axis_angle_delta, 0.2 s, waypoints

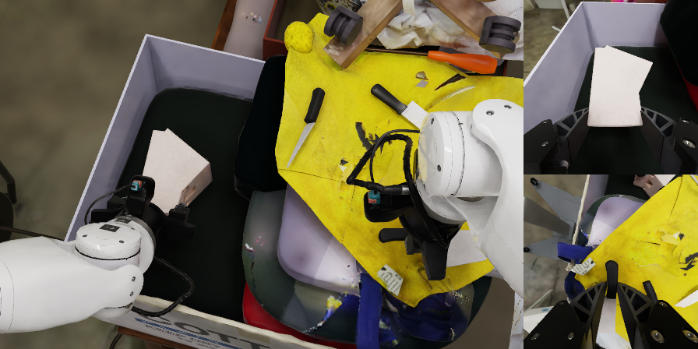R 507 -134 431, 4 7 -100, 96 28 5, 15. L 538 233 222, 64 5 -76, 9 -100 0, 65. Camera 174 -26 1258, 40 10 -91, 25 -97 0

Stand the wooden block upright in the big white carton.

right position: 0.0 0.0 0.0; rotation: -0.42 -0.58 -0.69 0.1; gripper: 0.0
left rotation: 0.12 0.92 0.37 0.2; gripper: 2.3
